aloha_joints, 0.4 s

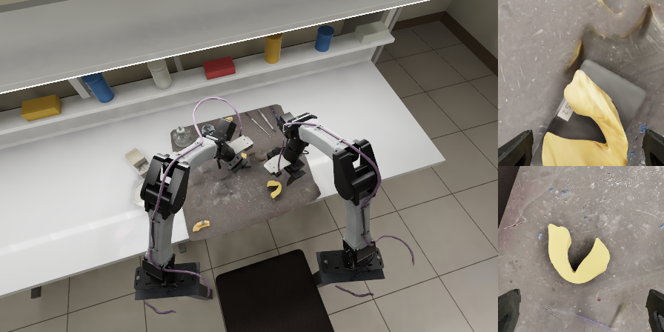R joints 22 120 92 -70 -25 -105, 312 -107 80, -27 34 -90, 81 58 -3, 88. L joints -28 124 88 -33 11 26, 413 51 36, 22 -34 -92, -83 -55 0, 75. Camera -122 27 980, 47 -2 -88, -8 -100 -2
[-0.494, 2.158, 1.531, -0.574, 0.193, 0.456, 0.83, 0.391, 2.091, 1.611, -1.225, -0.428, -1.829, 0.99]

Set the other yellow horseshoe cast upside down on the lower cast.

[-0.492, 2.144, 1.531, -0.591, 0.198, 0.452, 0.84, 0.391, 2.091, 1.611, -1.225, -0.428, -1.829, 1.00]
